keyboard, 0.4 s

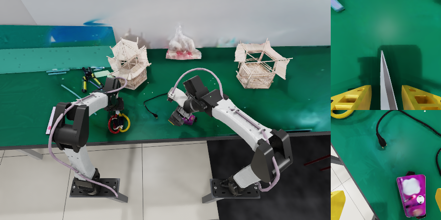R 55 763 417, -48 83 27, 50 1 87, 93. L -262 916 523, -6 93 36, 99 2 12, 30. Camera 929, 0 88 48, 100 0 0

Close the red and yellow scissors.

L> r52 s23 k1 z47
